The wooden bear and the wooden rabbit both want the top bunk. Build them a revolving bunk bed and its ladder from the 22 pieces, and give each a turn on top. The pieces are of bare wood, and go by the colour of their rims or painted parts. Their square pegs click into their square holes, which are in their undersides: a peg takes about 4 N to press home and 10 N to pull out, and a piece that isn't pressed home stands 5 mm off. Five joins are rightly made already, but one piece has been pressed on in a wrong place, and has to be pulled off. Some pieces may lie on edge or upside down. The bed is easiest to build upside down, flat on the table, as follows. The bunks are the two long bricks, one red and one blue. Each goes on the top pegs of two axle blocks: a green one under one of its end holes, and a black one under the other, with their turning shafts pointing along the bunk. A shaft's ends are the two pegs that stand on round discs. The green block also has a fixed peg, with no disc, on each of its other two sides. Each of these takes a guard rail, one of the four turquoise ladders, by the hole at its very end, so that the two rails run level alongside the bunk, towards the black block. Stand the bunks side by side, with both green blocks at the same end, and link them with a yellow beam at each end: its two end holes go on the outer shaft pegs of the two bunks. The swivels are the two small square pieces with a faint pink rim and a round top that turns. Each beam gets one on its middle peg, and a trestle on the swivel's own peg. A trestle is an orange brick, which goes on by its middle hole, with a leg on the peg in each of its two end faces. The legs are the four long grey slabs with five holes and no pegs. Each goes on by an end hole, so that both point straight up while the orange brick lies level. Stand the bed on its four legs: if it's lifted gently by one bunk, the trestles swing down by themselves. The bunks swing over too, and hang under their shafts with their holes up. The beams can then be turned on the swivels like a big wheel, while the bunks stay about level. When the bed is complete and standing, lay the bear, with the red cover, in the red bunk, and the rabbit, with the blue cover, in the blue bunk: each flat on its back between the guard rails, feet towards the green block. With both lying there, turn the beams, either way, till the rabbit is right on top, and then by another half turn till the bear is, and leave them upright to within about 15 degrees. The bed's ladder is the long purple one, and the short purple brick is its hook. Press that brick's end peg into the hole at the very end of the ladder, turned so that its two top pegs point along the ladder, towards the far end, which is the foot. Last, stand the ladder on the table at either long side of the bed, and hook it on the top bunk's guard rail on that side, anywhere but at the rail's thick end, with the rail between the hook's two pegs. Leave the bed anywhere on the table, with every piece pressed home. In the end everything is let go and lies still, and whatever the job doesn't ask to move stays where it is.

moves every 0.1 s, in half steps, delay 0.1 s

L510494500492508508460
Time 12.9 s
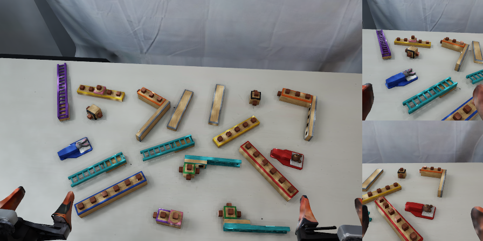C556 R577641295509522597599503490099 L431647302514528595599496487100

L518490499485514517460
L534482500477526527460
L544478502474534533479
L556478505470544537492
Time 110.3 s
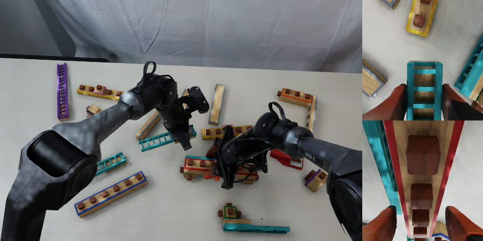C556 R521676329450587505488499401045 L504674353524597509534500406031

R494512502
R494510504
R498506504
hold
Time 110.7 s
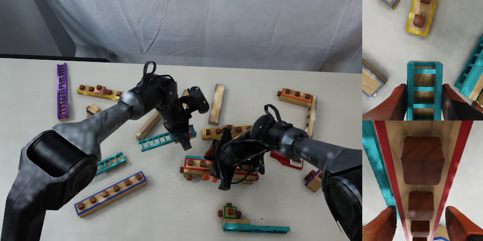C556 R520678329450587505488499401045 L504674353524597509534500406031

R500498502
hold
R500498502500500500460
R500498502500500500460
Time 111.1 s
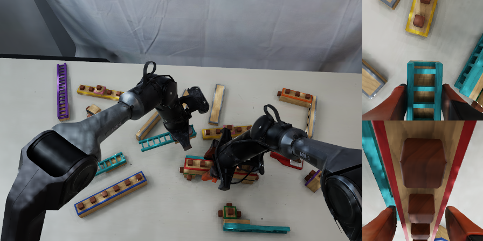C556 R520678330450587505488499401031 L504674353524597509534500406031

R500498500500500500469
R500498502500500500469
R500498502500500500469
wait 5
R500480502 L510466506502486494490
R498462502 L518430509506472490490
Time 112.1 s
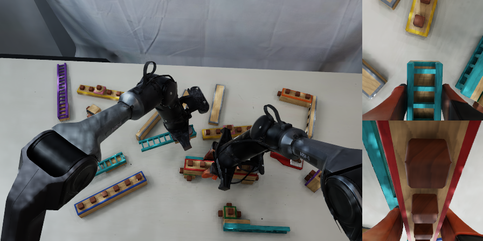C556 R520678330450587505488499401031 L504674353525597509534500406031

R500448502492510508490 L529384513509454480490
R502438500487522515490 L533354514511442473490
R506440502477538525490 L534348504509436468490
R508442506471548531490 L532354497506432466490
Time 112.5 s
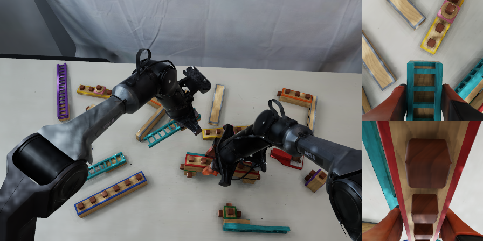C556 R520672330448585505479493403031 L508653356532592523561498421031

R510444510468554538490 L528374491502432462490
R510446508466556540490 L526388489500434460490
R512446509466556542490 L523410487496436458490
R513444513466556544490 L526422489496436454490
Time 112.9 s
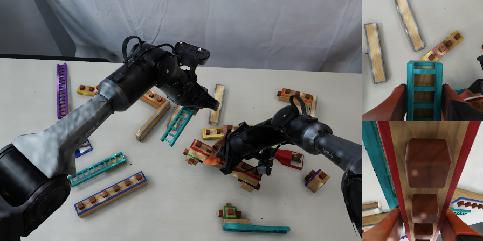C556 R523666333437577510456474414031 L511636354537586534583486446031

R515440519466556546490 L525454487492438454490
R517438521468556548490 L525480487488440455490
R521436525470554549490 L523512485486448459490
R523436527472552549490 L523532485486454461490
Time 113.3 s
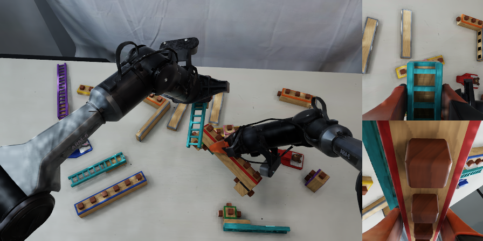C556 R526660337426565520439450438031 L515629351542579544591463480031

R525438525476546547490 L521540485488462467490
R523442523480540545490 L521540487491468470490
R521446519484532539490 L524534493495480478490
R519450515488528535490 L528528497499488484490
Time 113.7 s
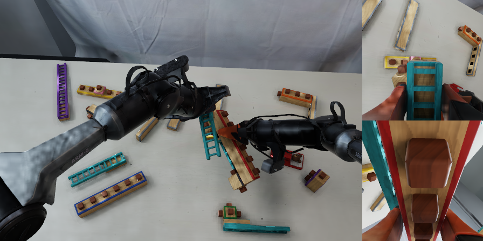C556 R532653343421551535439429464031 L517637348544576548585447506031

R517454511489522531490 L528522501504496492490
R514456509491520528490 L526524505
R506464502495512522490 L518520503
R500470498497506516490 L512516503
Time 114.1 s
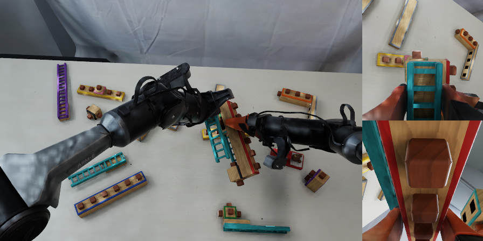C556 R535650346421544542443422475031 L520640349545574549583444508031

R496474494499502512490 L510510502
R496476492500500510490 L510508502
R496476492500500510490 L510508502
R496476492500500510490 L510508500
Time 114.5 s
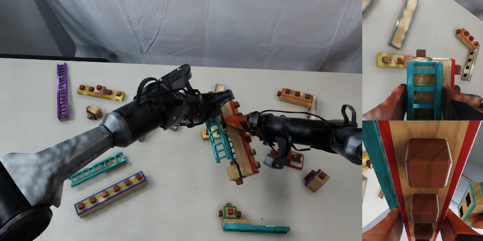C556 R535649346420543542444421476031 L520640349545574549583444508031

R496480494500500508490 L508506500
R498488496 L504504500
R500496498
hold
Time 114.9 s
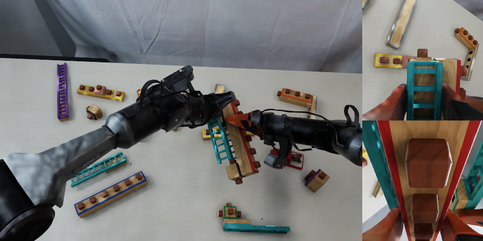C556 R535647345419541542447419475031 L521641349546574550583444507031

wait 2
L498504502498498498490
L498508502498498496490
L498510504
L500508506
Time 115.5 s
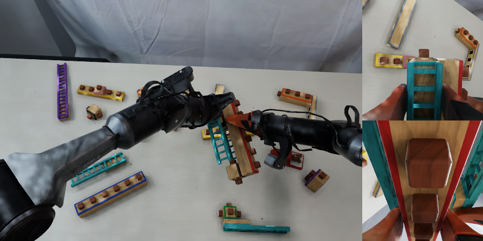C556 R535647345419540542447419476031 L521642349546574550583444506031

L502506506
L502504504
hold
hold
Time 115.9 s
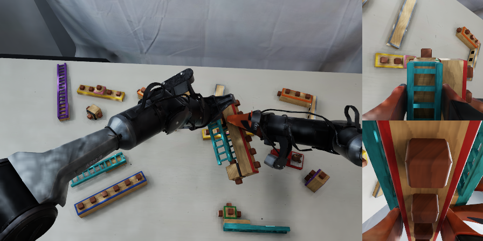C556 R535647345419540542447419476031 L521643349546574550583444507031

L500500502
L502500504
L502502504
L502504504
L502504504
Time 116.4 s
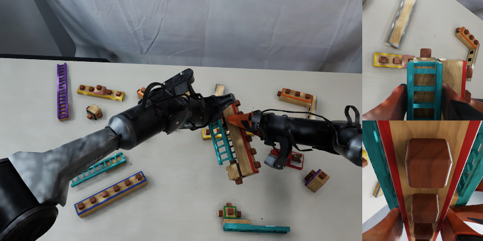C556 R535647345419541542447419476031 L522643349547573550582443507031

L500502502
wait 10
L502500500
L502498500
L502498500
L502498496
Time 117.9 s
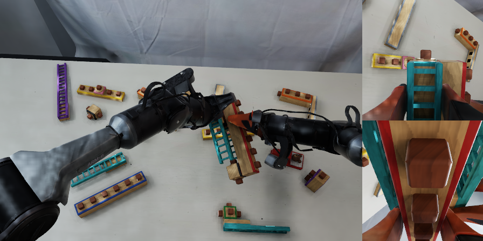C556 R535647345419541543446419476031 L522643350547573550582443507031

L504500494
L504500496
hold
hold
hold
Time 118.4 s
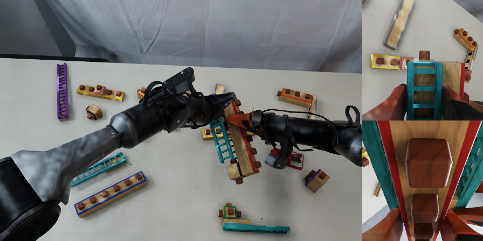C556 R535647345419541543446419476031 L522643350547573550581442507031

L500502496
L498504498
L498504498
hold
hold
hold
L498504498
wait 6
L500502496
L498500494
L498500492
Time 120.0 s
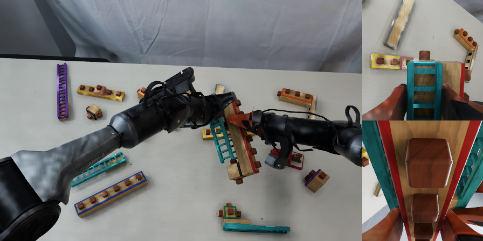C556 R535647345419541543446419476031 L522643350547573550581442508031

L500500492
L504498494
L506496494
L506496492
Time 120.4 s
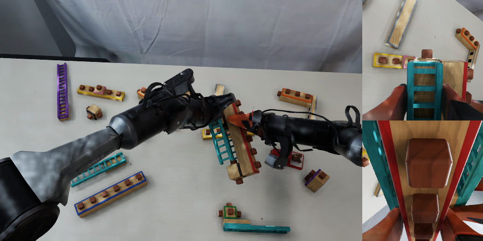C556 R535647345419541543446419476031 L522644349546573550582443508031

L504498492
L504498494
L506498496
L506498498
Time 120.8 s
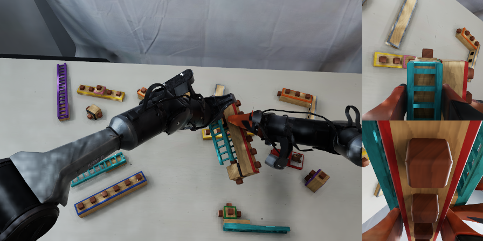C556 R535647345419541543446419476031 L522644349546573550582443508031

L506498498
L506498498
L506498498
L506498498
L506498498
L506498498
L504498500
L504498498
L504498500
L504498500
L504498500
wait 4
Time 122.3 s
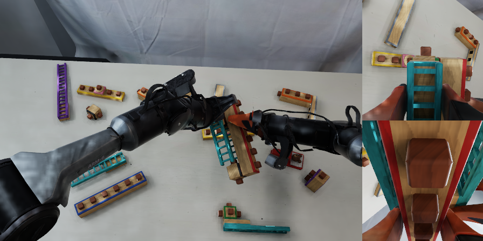C556 R535647345419541543446419476031 L523643349547573550582443507031

L496500504
L496500504
L496498502500502498490
L496494502502504496490
L498494504
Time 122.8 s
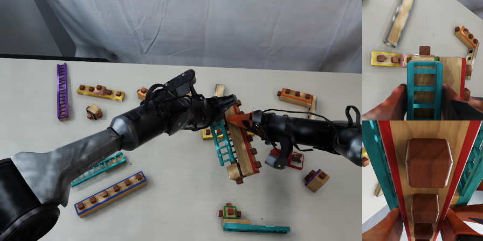C556 R535647345419541543446419476031 L523643349547573549582443506031

L498494504
L500492500
L502492500
L502492500
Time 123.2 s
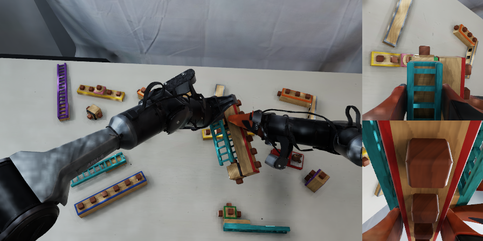C556 R535647345419541543446419476031 L523643349548573549582443505031

L502492502
L502494502
L502494502
L502494502
L500498502
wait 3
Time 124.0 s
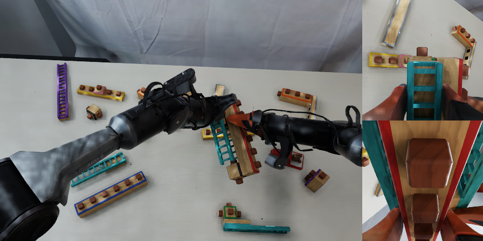C556 R535647345419541543446419476031 L523643349549572549581442505031

hold
L496500498
L494500498
L494500500
L494500502
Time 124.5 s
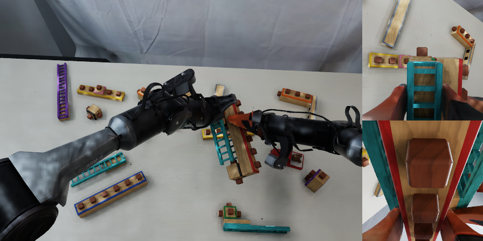C556 R535647345419541543446419476031 L523643349549572549581442505031

L494502502
L492504502
L490504502
L490504504
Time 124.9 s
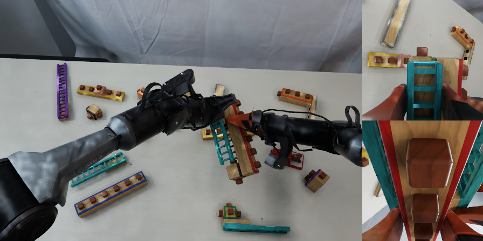C556 R535647345419541543446419476031 L523643349549571549580441505031

L490506504
L490508502
L490506502
L492506502
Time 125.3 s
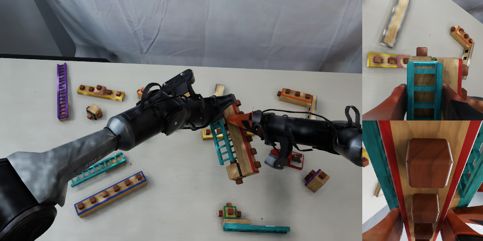C556 R535647345419541543446419476031 L523643349550571550580440505031

L492506502
L492506502
L492506502
L492506502
L496504502
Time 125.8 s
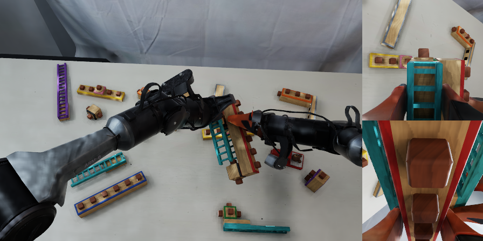C556 R534646345418540542448418475031 L522644349550572549580441505031

R504504504 L496502502
R504504504 L496500502
R504504504 L496500502
R504504504 L496500502
R504502504 L496500502
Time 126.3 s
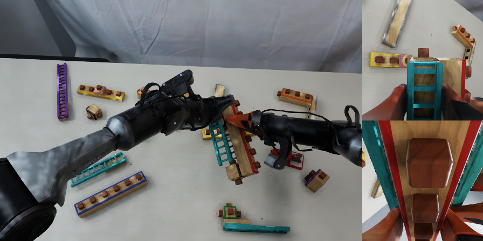C556 R534646345418540542448418475031 L522644349549572549581441505031

R504502504
R504502502
R504502502
R504502502
R504500502
R504500502
R502502502
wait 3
R502500502 L502504502498498502490
R500498500 L502506502498498506490
R492488492502496506490 L504512500496498506490
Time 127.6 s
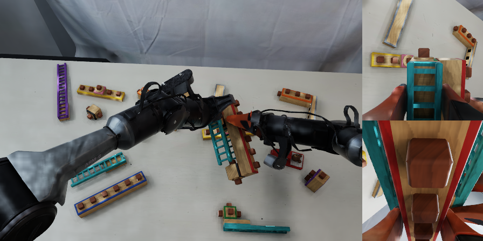C556 R534647345419541542447419476031 L522644349549573549581442506031

R483478485502490510490 L504518498
R475470479503486514490 L504526496496500504490
R469462473505482518490 L502532496494502504490
R465456470505480520490 L502540494494500506490
